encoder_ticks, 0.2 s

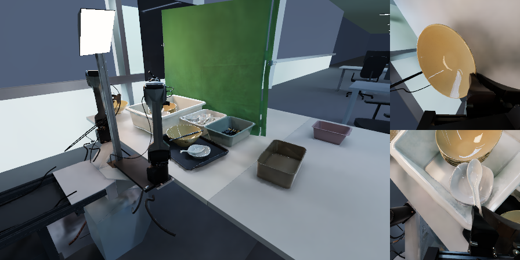R joints 54 107 -95 -3 55 13, 281 84 183, 29 35 -89, 71 -71 -4, 13. L joints 62 85 -48 -8 27 107, 185 600 113, 31 43 -85, -54 -65 -53, 3. Camera -410 -908 572, 66 63 -40, 70 -72 1
2663,3264,971,2009,2679,2199,13,2750,3011,1497,1952,2351,3270,3

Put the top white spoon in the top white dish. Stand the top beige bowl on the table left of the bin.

2668,3277,991,2005,2661,2203,0,2752,3032,1521,1941,2320,3277,0
